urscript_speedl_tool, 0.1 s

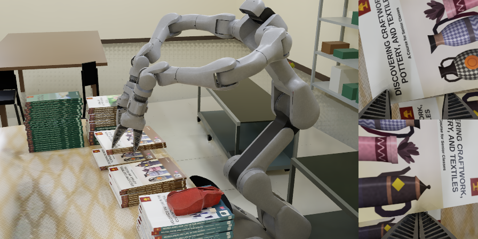R -284 748 1903, -30 93 -21, -87 -36 -33, 0. L -237 741 1682, -33 94 10, 94 31 17, 86. Camera 893, 0 34 94, 100 0 0

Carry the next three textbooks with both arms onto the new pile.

speedl(in_tool([-0.194, -0.062, 0.074, 0.05, -0.01, 0.07]), a=5) # right
rq_move(255) # right
speedl(in_tool([0.162, -0.001, 0.140, -0.05, 0.00, -0.02]), a=5) # left
rq_move(74) # left
